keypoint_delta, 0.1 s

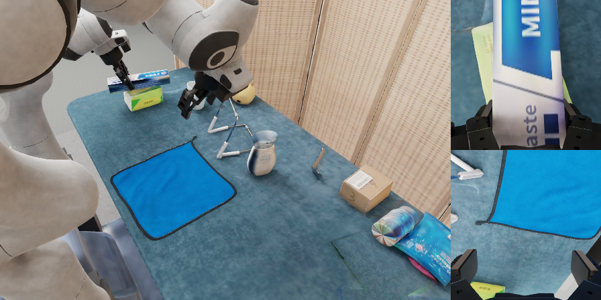R -70 449 690, -31 91 26, -65 -1 -76, 85. L -372 596 1095, 32 94 11, 31 1 -95, 53. Camera 698, 0 65 76, 100 0 0

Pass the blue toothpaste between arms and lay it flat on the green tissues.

R500500500503500504497500496 L499515508488500537513500461
